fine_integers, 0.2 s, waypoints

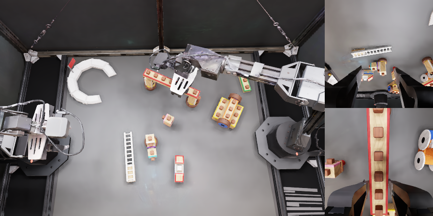R 192 -80 134, 2 7 -100, 89 -46 -1, 31. L -1 291 233, 0 -41 -91, 100 -3 1, 51. Camera -146 0 925, 31 0 -95, -3 -100 -1
19229,-7951,13416,-26419,-16070,-900,3082,-139,29053,23310,20126,19560,-4274,5090

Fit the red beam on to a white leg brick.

19530,-7893,13057,-26566,-15687,-979,0,-33,28848,23213,20059,19650,-4175,5184
